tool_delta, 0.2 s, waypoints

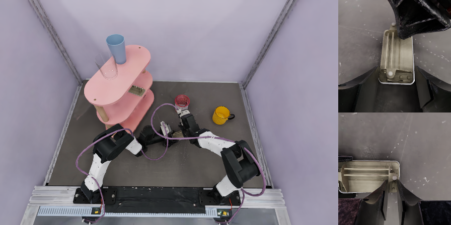R 123 940 447, -11 77 63, 93 -14 34, 13. L 54 955 430, 92 18 33, 34 0 -94, 55. Camera 973, 2 85 53, 100 -2 0

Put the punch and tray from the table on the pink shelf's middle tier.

R479478510512494506487 L500499500499500500486
